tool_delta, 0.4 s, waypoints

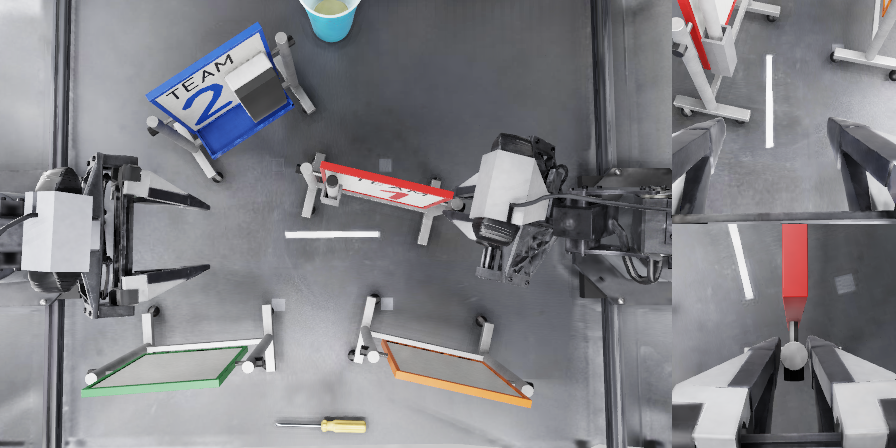R 138 546 44, -57 82 12, 21 0 98, 14. L -147 485 4, 81 59 -1, 0 -2 -100, 57. Camera 722, 0 100 4, 100 0 0

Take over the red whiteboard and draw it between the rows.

R518470521509497486486 L497499518500479501500
